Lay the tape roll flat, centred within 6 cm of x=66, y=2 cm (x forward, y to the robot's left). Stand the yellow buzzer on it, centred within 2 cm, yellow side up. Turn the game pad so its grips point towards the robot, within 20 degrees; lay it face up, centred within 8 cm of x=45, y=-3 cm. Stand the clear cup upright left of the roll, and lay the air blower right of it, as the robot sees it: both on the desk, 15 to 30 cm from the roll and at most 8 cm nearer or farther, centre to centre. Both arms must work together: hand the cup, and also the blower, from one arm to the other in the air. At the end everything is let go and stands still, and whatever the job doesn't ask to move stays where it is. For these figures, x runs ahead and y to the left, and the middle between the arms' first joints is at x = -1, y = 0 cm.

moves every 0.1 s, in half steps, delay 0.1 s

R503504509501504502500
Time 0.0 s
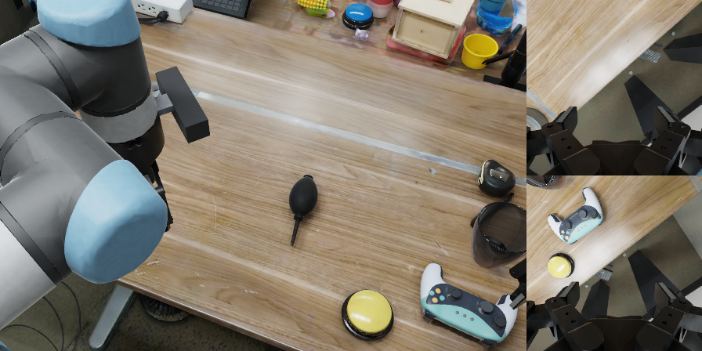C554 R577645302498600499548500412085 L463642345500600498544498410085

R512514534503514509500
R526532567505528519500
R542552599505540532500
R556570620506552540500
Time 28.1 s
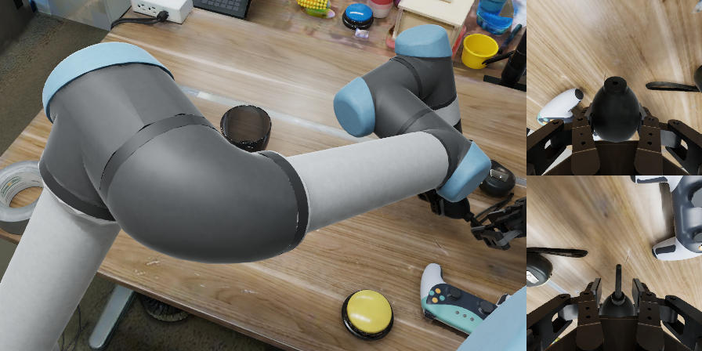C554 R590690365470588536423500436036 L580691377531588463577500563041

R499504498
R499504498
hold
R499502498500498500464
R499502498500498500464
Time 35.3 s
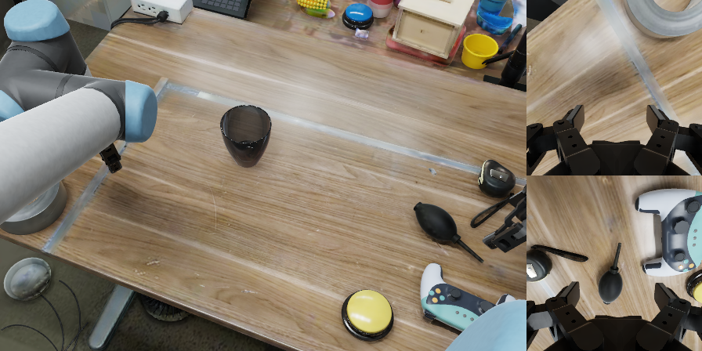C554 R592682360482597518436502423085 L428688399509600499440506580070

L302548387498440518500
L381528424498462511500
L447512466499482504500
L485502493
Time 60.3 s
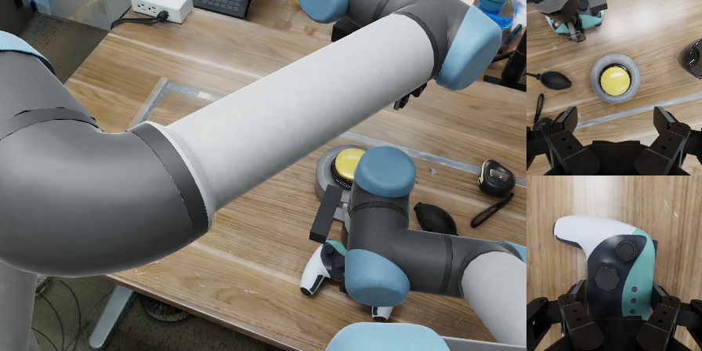C554 R538711354500600500536500593075 L542650400500600500419500559085

R500442500
R500422500
R500394500
R500380500
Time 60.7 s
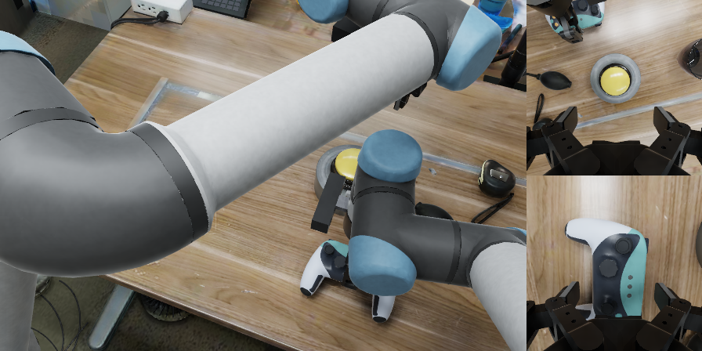C554 R538701354500600500536501593085 L542650400500600500419500559085

R500416500
R500462500
hold
hold
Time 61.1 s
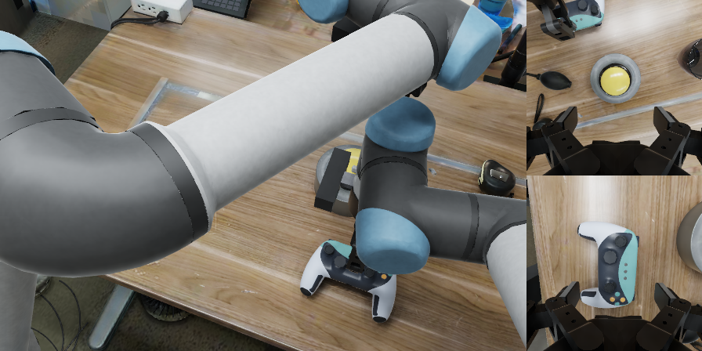C554 R538688354500600500536500593085 L542650400500600500419500559085

hold
hold
hold
hold
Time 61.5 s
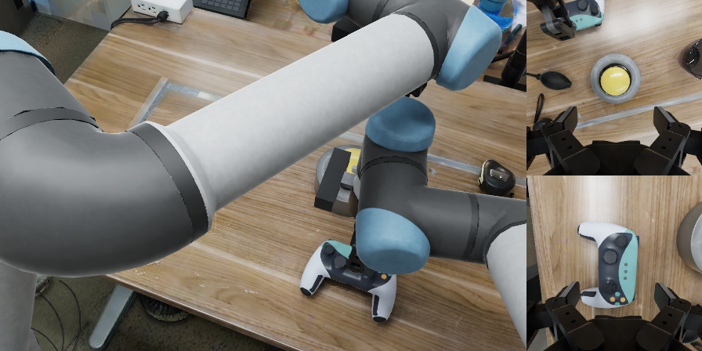C554 R538688354500600500536500593085 L542650400500600500419500559085

hold
hold
hold
hold
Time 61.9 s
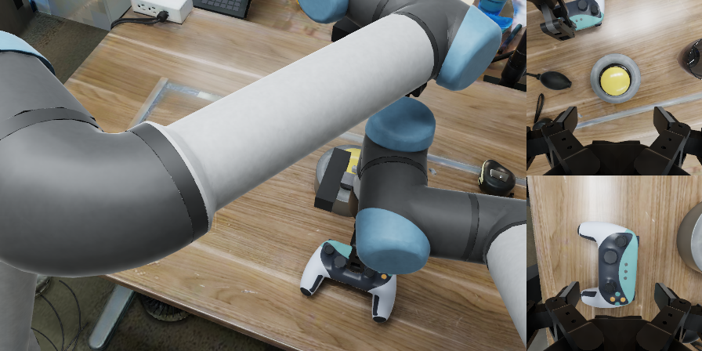C554 R538688354500600500536500593085 L542650400500600500419500559085

hold
hold
hold
hold
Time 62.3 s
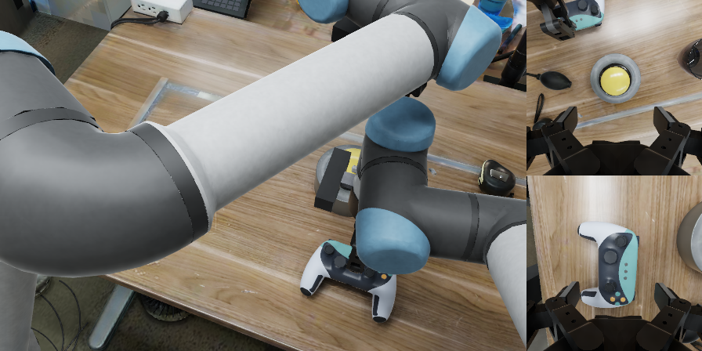C554 R538688354500600500536500593085 L542650400500600500419500559085

done
